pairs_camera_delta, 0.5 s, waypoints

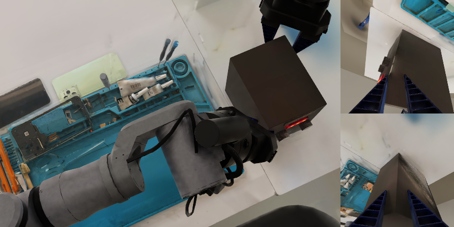R 212 -125 879, -9 48 87, 93 35 -9, 42. L 171 27 845, 51 -2 86, -73 -54 42, 33. Camera 993, 0 -24 -97

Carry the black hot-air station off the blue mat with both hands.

R: position x=-5 y=+13 z=+4 rotation rx=-1.9 ry=-0.9 rz=-0.7 grip=-4 | L: position x=+1 y=-16 z=+0 rotation rx=+2.1 ry=+0.9 rz=-0.9 grip=-4
